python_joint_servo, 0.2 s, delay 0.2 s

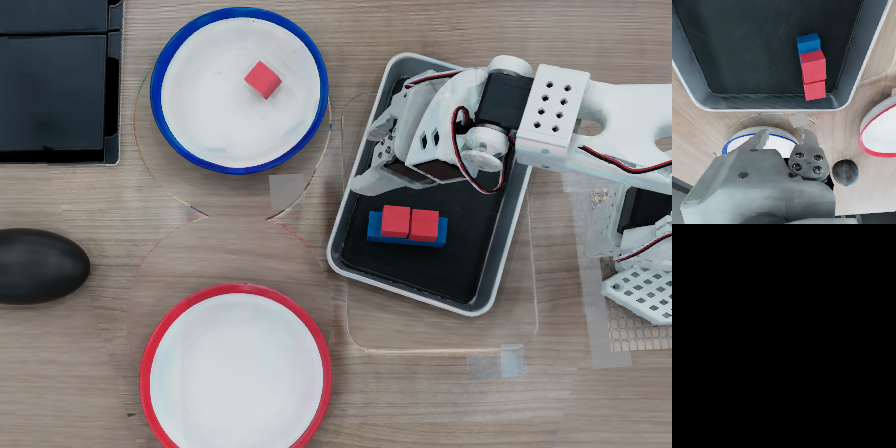R joints 16 -20 35 48 93, 212 -57 76, 42 -12 -90, 29 96 1, 31. Camera 234 124 666, 0 -21 -98, -100 -2 0
arm.servo_j([0.281, -0.345, 0.615, 0.837, 1.630])
arm.gripper.move(0.031)

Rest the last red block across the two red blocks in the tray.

arm.servo_j([0.392, 0.088, 0.164, 0.869, 1.538])
arm.gripper.move(0.032)
